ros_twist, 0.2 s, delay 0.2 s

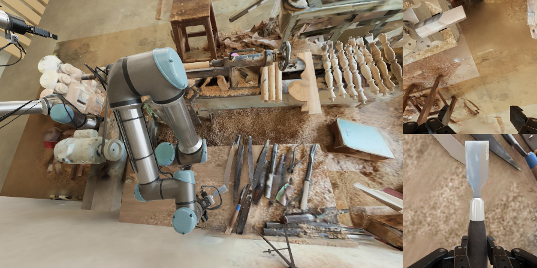R -164 -619 84, 1 1 -100, -61 -79 -1, 31. L 376 446 419, 47 1 -89, 0 100 1, 88. Camera 8 -715 900, 20 27 -94, 36 -92 -18

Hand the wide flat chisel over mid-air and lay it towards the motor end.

right_twist: {linear: {x: -0.132, y: 0.118, z: 0.016}, angular: {x: 0.10, y: 0.30, z: -0.21}}
right_gripper: {position: 0.001}
left_twist: {linear: {x: 0.000, y: 0.000, z: 0.000}, angular: {x: 0.00, y: 0.00, z: 0.00}}
left_gripper: {position: 0.088}
